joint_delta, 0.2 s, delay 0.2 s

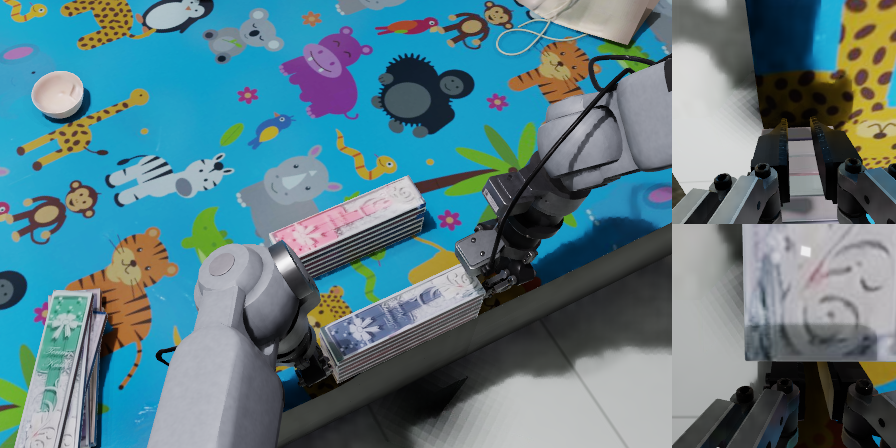R joints 9 55 -98 68 44 -7 -30, 442 -173 14, 1 29 -96, 100 -1 0, 14. L joints 35 -74 16 -68 -144 -28 -67, 442 46 13, 0 -29 -96, 100 2 0, 14. Camera 100 200 1015, 45 -23 -86, -45 -89 0

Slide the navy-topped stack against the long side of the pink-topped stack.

R507500506512503502499499 L496495500490498498493499
